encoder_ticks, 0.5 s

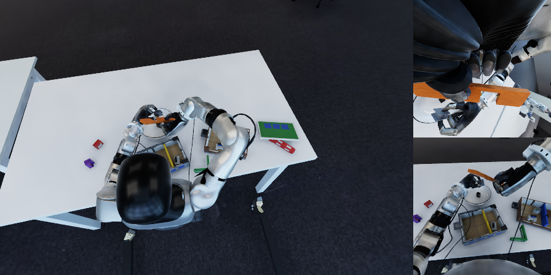R joints -128 -58 132 0 -104 22 -66, 306 -25 218, 67 69 -27, 60 -29 75, 7, tips -9 -86 129, -10 -106 128, 0 -81 80, 14 -82 76, 29 -85 72. L joints -34 17 -19 11 13 18 -10, 422 25 121, 26 -84 -47, 95 15 26, 13, tips -4 80 131, -8 106 130, 0 80 79, 14 84 74, 31 84 74. Camera -142 -125 831, 50 -6 -87, -14 -99 0
588,1392,3552,2051,861,2293,1298,7,-9,-86,129,-10,-106,128,0,-81,80,14,-82,76,29,-85,72,1663,2243,1830,2178,2191,2257,1933,13,-4,80,131,-8,106,130,0,80,79,14,84,74,31,84,74

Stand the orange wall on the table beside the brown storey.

588,1392,3552,2051,860,2293,1298,0,-9,-86,130,-10,-107,128,0,-81,80,14,-82,76,29,-85,72,1575,2165,1798,2280,2245,2458,1978,0,-4,79,131,-8,105,129,0,80,79,14,84,74,31,84,74
